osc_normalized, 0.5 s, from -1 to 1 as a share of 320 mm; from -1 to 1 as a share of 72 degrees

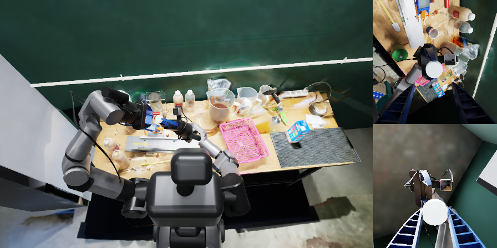R 341 120 506, -15 56 82, 31 81 -49, 37. L 312 155 578, 38 -38 -84, 89 -8 44, 59. Camera -181 -18 1344, 51 1 -86, -1 -100 -2

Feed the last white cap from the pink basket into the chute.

[0.000, 0.000, 0.000, 0.000, 0.000, 0.000, 0.56, 0.085, -0.087, -0.182, 0.000, 0.000, 0.000, -0.17]
